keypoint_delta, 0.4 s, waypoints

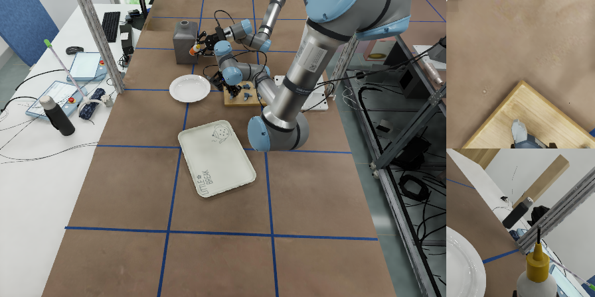R -154 840 1275, -93 26 -26, -37 -69 63, 37. L 51 964 1072, 17 97 17, -68 -1 73, 38. Camera 1015, 0 81 59, 100 0 0

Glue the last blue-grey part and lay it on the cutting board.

R578535592484495563520565532 L502514498491500511513499489
